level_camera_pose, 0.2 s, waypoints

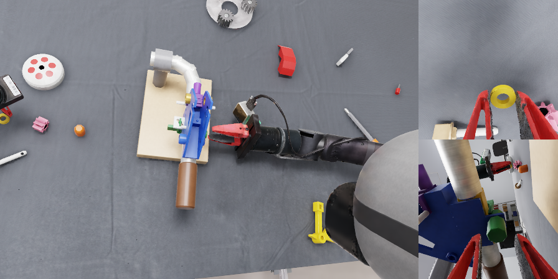R 164 610 231, -100 -7 -1, -6 97 -23, 26. L -266 657 251, 0 100 1, 79 -1 61, 21. Camera 700, 22 92 33, 97 -24 0
R541653308400493499494597477026 L434664313500600501579499561021

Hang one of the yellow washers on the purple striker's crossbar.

L433660312501600500578500562000
